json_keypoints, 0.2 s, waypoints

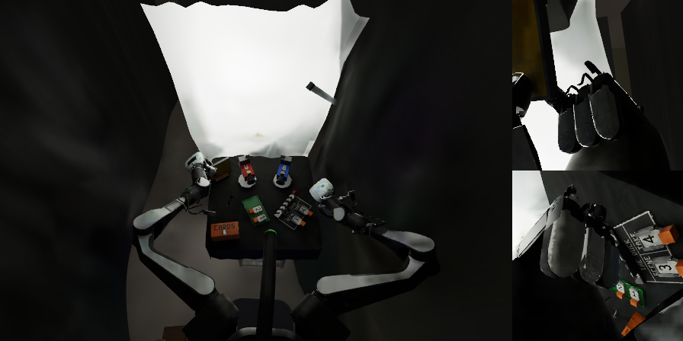R 424 -270 91, 0 1 -100, -92 -40 0, 97, tips 26 133 65, 32 7 74, 21 72 4, 37 72 -9, 51 70 -22. L 590 240 113, 51 -70 -49, 82 57 3, 10, tips 28 -90 79, 26 -53 80, 14 -73 20, 29 -74 7, 44 -78 -6. Camera -118 18 1182, 54 2 -84, 1 -100 -1
{"right": {"points": [423.8, -271.0, 211.3, 477.3, -246.5, 91.5, 370.1, -293.4, 91.2], "thumb": [26.1, 133.0, 65.1], "index": [32.4, 7.2, 73.5], "middle": [20.5, 71.5, 4.3], "ring": [37.2, 71.7, -9.2], "little": [51.5, 70.3, -22.4]}, "left": {"points": [528.0, 324.2, 172.2, 601.7, 248.2, 113.7, 577.4, 231.1, 112.9], "thumb": [27.8, -89.6, 78.8], "index": [25.7, -53.2, 80.5], "middle": [13.8, -73.0, 20.4], "ring": [29.3, -73.6, 7.5], "little": [44.1, -77.8, -5.6]}}

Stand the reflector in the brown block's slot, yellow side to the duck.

{"right": {"points": [423.7, -269.7, 211.5, 477.1, -246.3, 91.4, 370.1, -293.6, 91.5], "middle": [20.5, 71.5, 4.2]}, "left": {"points": [526.9, 325.1, 165.7, 596.9, 246.9, 106.7, 580.5, 235.4, 106.0]}}
